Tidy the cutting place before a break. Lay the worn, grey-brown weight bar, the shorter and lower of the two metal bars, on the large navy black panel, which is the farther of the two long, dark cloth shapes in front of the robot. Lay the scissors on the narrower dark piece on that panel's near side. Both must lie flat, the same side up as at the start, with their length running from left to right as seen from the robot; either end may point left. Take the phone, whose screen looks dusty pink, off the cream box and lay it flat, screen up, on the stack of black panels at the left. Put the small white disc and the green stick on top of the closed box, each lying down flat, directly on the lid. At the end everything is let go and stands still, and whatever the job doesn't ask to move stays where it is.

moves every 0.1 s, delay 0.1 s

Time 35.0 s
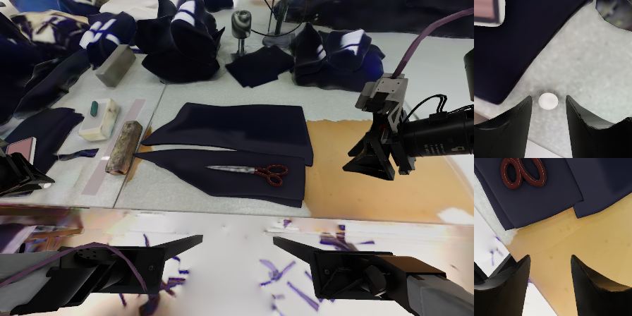C563 R561570283454583531558502581043 L332611282478592532583500556035

L500502499500500500465
L502503499500500499482
L502502499500500499482
L502502499499500499482
L502498499
L501493499
L501481499
L500469500
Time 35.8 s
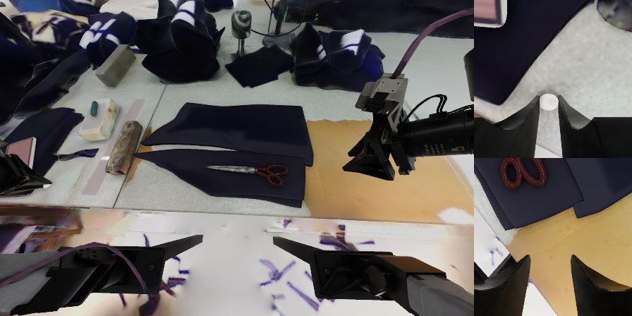C563 R561570283454583531558502581043 L333611281480593531583499556019

L495455503
L487441507504500507490
L483432512505500510490
L484427514506500510490
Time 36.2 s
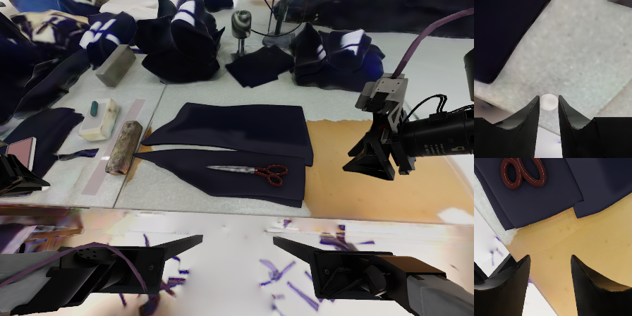C563 R561570283454583531558502581043 L336606279487595527583495556019

L489434522506500510490
L494443529506500510490
L504456543505499509490
L511463554504499508490
